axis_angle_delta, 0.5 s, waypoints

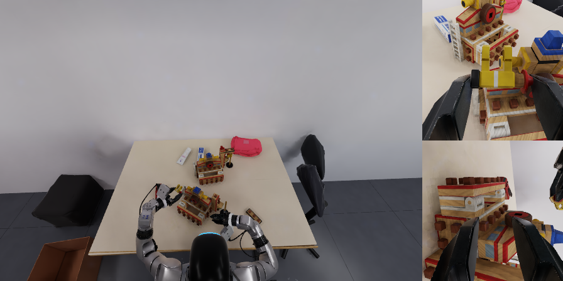R 238 -17 132, 18 91 -37, 21 33 92, 29. L 346 170 199, 72 -61 -32, -62 -78 10, 49. Camera -61 -8 1004, 70 1 -72, 2 -100 1

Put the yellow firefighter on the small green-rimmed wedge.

right position: -0.1 0.1 0.0; rotation: 0.33 0.31 0.89 0.2; gripper: 2.9
left position: -3.8 -4.5 -1.8; rotation: 0.10 0.30 -0.95 15.5; gripper: 0.8
